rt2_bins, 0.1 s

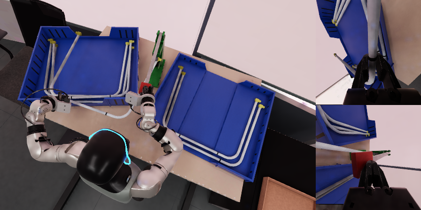R 378 60 231, 77 50 -41, 45 4 89, 0. L 193 412 127, 67 -1 -74, -74 -6 -67, 13. Camera 20 -142 964, 38 14 -92, 43 -90 4

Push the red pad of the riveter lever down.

0 126 128 138 126 131 129 255 128 128 129 128 128 128 255
